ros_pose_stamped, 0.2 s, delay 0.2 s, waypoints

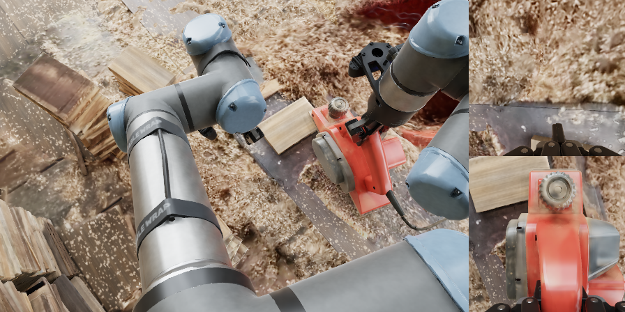R 468 -4 159, -1 0 -100, 28 -96 0, 33. L 524 219 66, -18 -25 -95, 85 45 -27, 0. Camera 194 281 811, 37 -3 -93, -9 -100 0
right_pose: {position: {x: 0.4683, y: -0.0043, z: 0.1594}, orientation: {x: 0.990, y: 0.139, z: -0.005, w: 0.001}}
right_gripper: {position: 0.0328}
left_pose: {position: {x: 0.5243, y: 0.2193, z: 0.0655}, orientation: {x: -0.500, y: -0.852, z: 0.153, w: 0.014}}
left_gripper: {position: 0.0000}

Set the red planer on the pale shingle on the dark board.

right_pose: {position: {x: 0.4900, y: 0.0210, z: 0.1633}, orientation: {x: 0.991, y: 0.136, z: -0.001, w: -0.002}}
right_gripper: {position: 0.0000}
left_pose: {position: {x: 0.5243, y: 0.2191, z: 0.0654}, orientation: {x: -0.503, y: -0.851, z: 0.149, w: 0.018}}
